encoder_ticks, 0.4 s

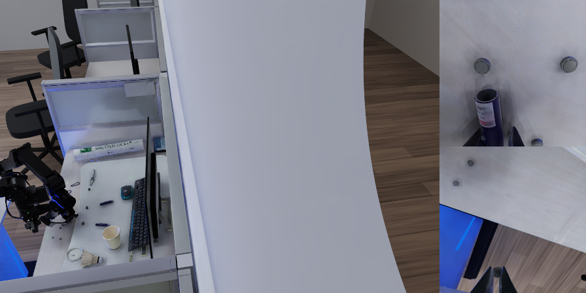R joints 17 95 85 -78 0 -5, 289 -208 155, -1 1 -100, 37 -93 -1, 7. L joints -44 144 130 -75 -5 87, 354 -32 13, 1 6 -100, -75 67 3, 20. Camera 874 -1278 1305, 13 79 -60, 99 -16 0
2246,3125,3017,1156,2043,1996,7,1548,3692,3523,1194,1987,3033,20

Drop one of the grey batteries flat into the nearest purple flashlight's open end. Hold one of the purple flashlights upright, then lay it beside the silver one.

2246,3125,3017,1156,2043,1996,0,1558,3686,3511,1205,1970,3042,19
